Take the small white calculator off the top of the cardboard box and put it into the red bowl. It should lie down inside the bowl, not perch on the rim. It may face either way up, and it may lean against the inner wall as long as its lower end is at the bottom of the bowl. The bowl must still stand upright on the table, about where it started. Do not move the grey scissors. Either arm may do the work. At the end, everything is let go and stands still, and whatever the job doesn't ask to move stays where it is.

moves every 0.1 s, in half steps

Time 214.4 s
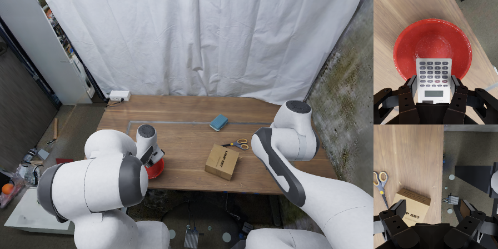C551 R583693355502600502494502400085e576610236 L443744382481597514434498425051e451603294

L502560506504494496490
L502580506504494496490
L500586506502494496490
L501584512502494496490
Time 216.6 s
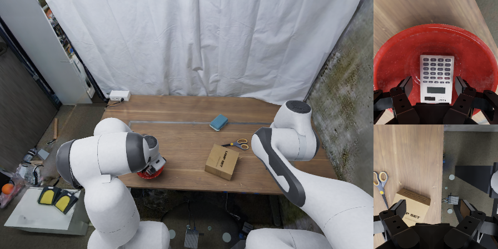C551 R583693355502600502494502400085e576610236 L443763383483597514435499424068e448610313

L518406489
L519374477502500500508
L518350463502502502508
L514352453502502502516
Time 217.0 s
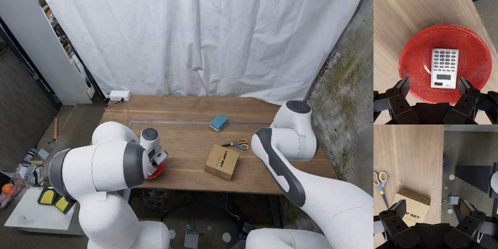C551 R583693355502600502494502400085e576610236 L447750385483598514436500423076e451606302

L514364449502502502509
L512406451500500502508
L510446459
L508478466
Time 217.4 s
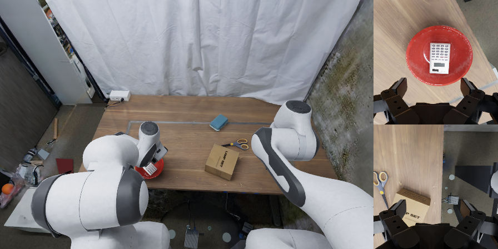C551 R583693355502600502494502400085e576610236 L447736382481597516436500423085e453602284

L509496472
L507500476
L507498478
L507496480
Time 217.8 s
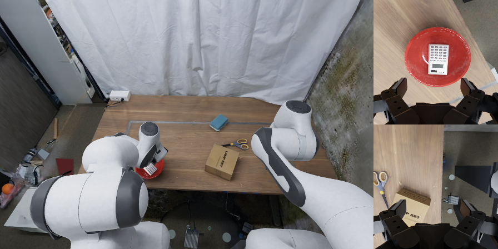C551 R583693355502600502494502400085e576610236 L447736381481597515436500423085e453602284

L507496482
L507494482
L507494482
L507494482
L507494482
L507494482
L505494484
L503492486
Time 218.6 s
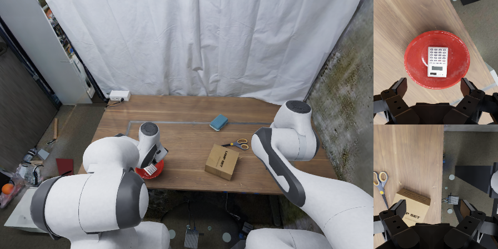C551 R583693355502600502494502400085e576610236 L448737380482597514436499423085e453602283

L502492490
L500492492
L500492494
L500494494
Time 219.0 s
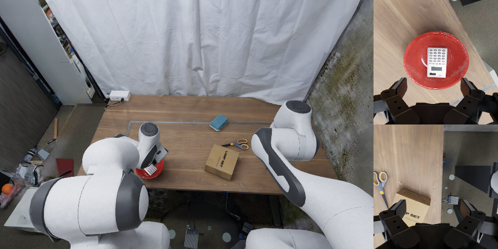C551 R583693355502600502494502400085e576610236 L448736380482597514436499423085e453602282

L500494496
L500494496
L500494496
L500494496
L500494496
L500494496
L500494496
L502496498
hold
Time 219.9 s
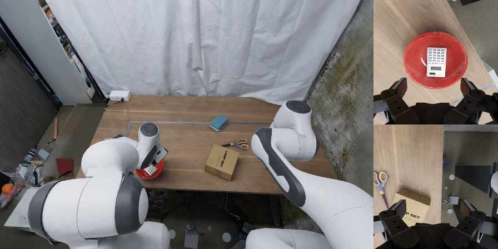C551 R583693355502600502494502400085e576610236 L448735379482597514436500423085e453602281

hold
hold
hold
hold
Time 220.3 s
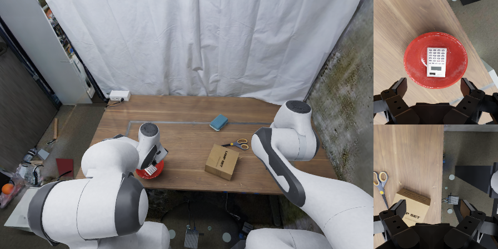C551 R583693355502600502494502400085e576610236 L448735379482597515436500423085e453602281

hold
hold
hold
hold
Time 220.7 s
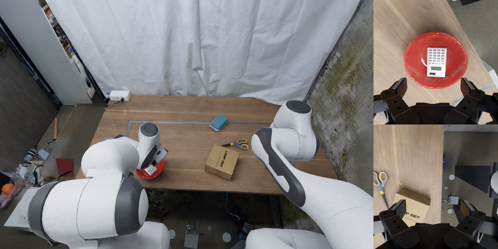C551 R583693355502600502494502400085e576610236 L448735379482597515436500423085e453602281

hold
hold
hold
hold
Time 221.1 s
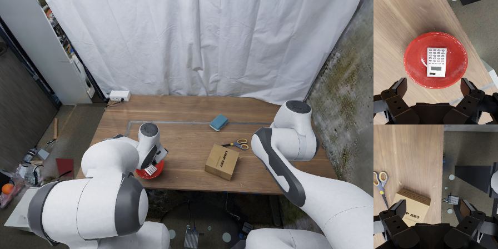C551 R583693355502600502494502400085e576610236 L448735379482597515436500423085e453602281

done
